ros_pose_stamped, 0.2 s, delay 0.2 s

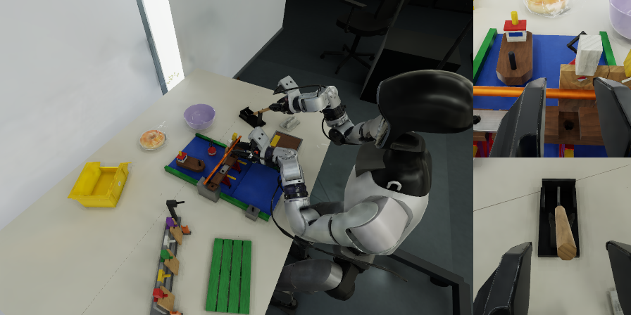R 359 -261 152, 79 -30 -53, -34 -94 1, 42. L 392 -25 121, 97 1 -23, 1 -100 -1, 26. Camera 143 435 701, 31 -56 -77, -88 -48 0
right_pose: {position: {x: 0.3586, y: -0.2610, z: 0.1521}, orientation: {x: 0.862, y: -0.149, z: 0.475, w: 0.090}}
right_gripper: {position: 0.0421}
left_pose: {position: {x: 0.3921, y: -0.0249, z: 0.1213}, orientation: {x: -0.785, y: 0.000, z: -0.619, w: 0.007}}
left_gripper: {position: 0.0257}

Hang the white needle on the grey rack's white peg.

right_pose: {position: {x: 0.3586, y: -0.2609, z: 0.1521}, orientation: {x: 0.862, y: -0.149, z: 0.475, w: 0.089}}
right_gripper: {position: 0.0417}
left_pose: {position: {x: 0.3896, y: -0.0358, z: 0.1262}, orientation: {x: -0.781, y: 0.006, z: -0.625, w: -0.005}}
left_gripper: {position: 0.0274}
